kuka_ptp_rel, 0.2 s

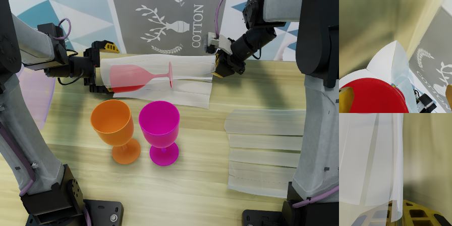R joints 6 128 93 -50 -37 -82, 421 -83 39, 0 60 -80, 100 0 0, 4. L joints 17 114 59 -10 55 -71, 410 213 50, 47 -71 -52, 77 4 64, 93. Camera -84 -5 568, 55 7 -83, 7 -100 -4

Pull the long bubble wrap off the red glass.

R: GRIP(0.0)
L: PTP_REL {A1 -0.41, A2 0.19, A3 -0.76, A4 1.51, A5 -0.20, A6 -0.66}
L: GRIP(94.3)
